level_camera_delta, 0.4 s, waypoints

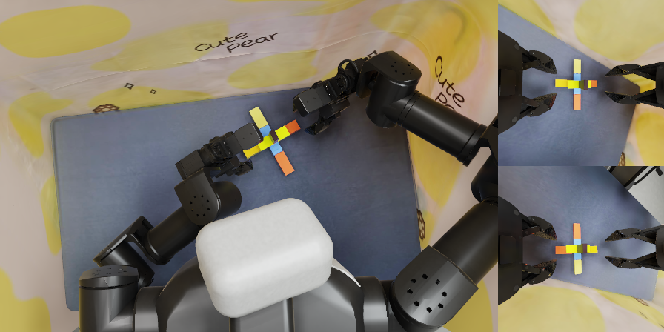R 133 1167 217, -37 90 -20, -47 0 88, 52. L -19 1167 133, 37 91 20, 47 0 -88, 51. Camera 1255, 0 100 8, 100 0 0

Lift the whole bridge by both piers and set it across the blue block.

done
